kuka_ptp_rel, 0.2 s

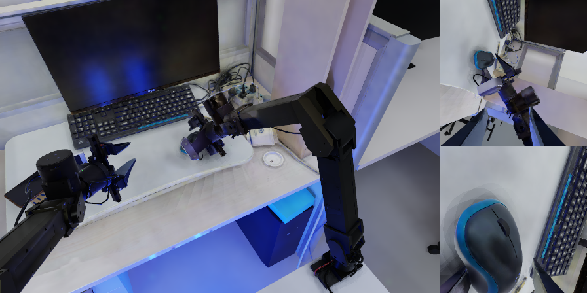R joints 16 111 74 -5 -6 -95, 501 -138 29, 65 29 -70, 65 27 71, 58. L joints -15 86 52 19 38 -94, 400 78 160, 56 -80 -23, 36 -1 93, 45. Camera -135 106 688, 62 -32 -72, -46 -89 0

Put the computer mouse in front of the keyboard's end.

R: PTP_REL {A1 -0.17, A2 -2.76, A3 -2.74, A4 -0.03, A5 -0.08, A6 -0.13}
R: GRIP(61.6)
L: GRIP(44.0)
